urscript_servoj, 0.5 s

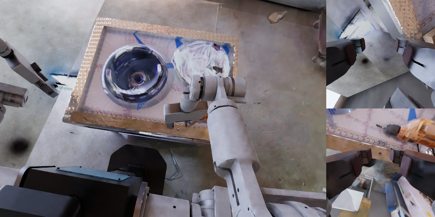R joints 66 90 95 96 -2 61 -11, 347 -271 131, -2 0 -100, 24 -97 0, 68. L joints -149 -73 114 -107 -70 149 -23, 438 445 110, -7 0 -100, -66 -75 5, 102. Torso joints 338. Base. Camera 160 -221 1005, 28 5 -96, 16 -99 0
servoj([1.1442, 1.5720, 1.6500, 1.6756, -0.0320, 1.0579, -0.1876]) # right
rq_move(84) # right
servoj([-2.6060, -1.2659, 1.9888, -1.8669, -1.2212, 2.5931, -0.3956]) # left
rq_move(0) # left
set_torso([0.338])
set_base([0.000, 0.000, 0.0000])

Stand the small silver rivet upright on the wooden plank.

servoj([1.1714, 1.4955, 1.6206, 1.5307, -0.0914, 1.2269, -0.2215]) # right
rq_move(0) # right
set_base([0.000, 0.000, 0.0005])
